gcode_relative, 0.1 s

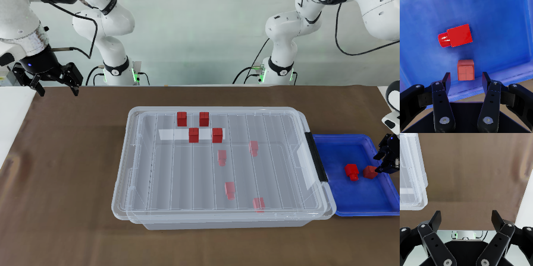R 534 -402 354, -8 -1 -100, 2 -100 1, 88. L 610 620 82, -1 0 -100, -95 32 1, 51. Camera 1062 -44 886, -59 4 -80, 2 100 3

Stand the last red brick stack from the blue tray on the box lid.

T2 G91 G1 X-0.1 Y0.3 Z-7.8
